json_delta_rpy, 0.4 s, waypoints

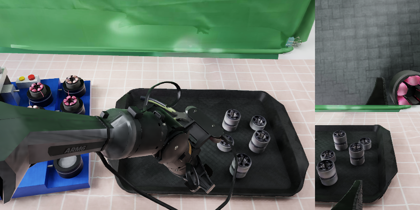R 174 -293 138, 95 2 -31, 3 -100 0, 100. L 296 -52 25, 26 -32 -91, -77 -63 0, 55. Camera 17 28 521, 68 -2 -73, 0 -100 2

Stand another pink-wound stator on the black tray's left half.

{"right": {"position": {"x": 0.0, "y": 0.0, "z": 0.1}}, "left": {"position": {"x": 1.2, "y": 0.8, "z": 17.5}, "rotation": {"roll": -0.1, "pitch": -0.2, "yaw": 0.8}, "grip": 0.56}}
